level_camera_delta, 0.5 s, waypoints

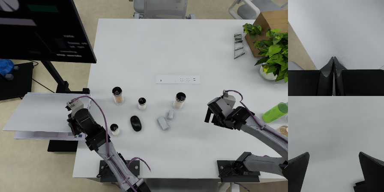R 388 932 344, 17 86 48, 95 -2 -30, 87. L -340 849 294, -81 39 44, 58 40 71, 0. Camera 1064, 1 89 46, 100 -1 0

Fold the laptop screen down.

R569455498507520499501 L499555499506510484500
